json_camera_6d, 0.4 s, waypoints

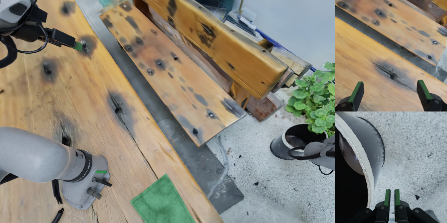R 824 268 986, 15 46 87, -1 88 -47, 11. L -321 -218 557, 34 3 94, 90 28 -34, 91. Camera 1404, -19 -45 -87
{"right": {"position": [0.824, 0.268, 0.986], "rotation": [0.989, -0.060, -0.134, -0.009, 0.885, -0.466], "gripper": 0.011}, "left": {"position": [-0.321, -0.218, 0.557], "rotation": [0.272, -0.960, -0.072, 0.899, 0.280, -0.336], "gripper": 0.091}}

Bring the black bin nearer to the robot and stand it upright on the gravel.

{"right": {"position": [0.796, 0.249, 0.993], "rotation": [0.950, 0.147, -0.274, -0.260, 0.859, -0.442], "gripper": 0.050}, "left": {"position": [-0.321, -0.218, 0.557], "rotation": [0.272, -0.960, -0.072, 0.899, 0.280, -0.336], "gripper": 0.091}}
